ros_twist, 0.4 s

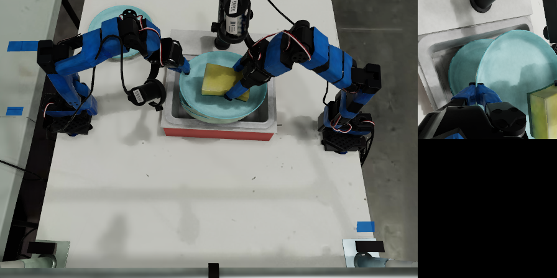R 18 -51 194, 6 58 -81, 99 -10 -1, 43. L 58 44 158, 11 -53 -84, -25 -83 49, 3. Camera -279 -17 669, 34 1 -94, 7 -100 1

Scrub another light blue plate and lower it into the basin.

right_twist: {linear: {x: 0.005, y: -0.111, z: 0.033}, angular: {x: -0.04, y: 0.00, z: -0.07}}
right_gripper: {position: 0.041}
left_twist: {linear: {x: -0.058, y: 0.013, z: -0.035}, angular: {x: 0.27, y: 0.73, z: 1.03}}
left_gripper: {position: 0.000}
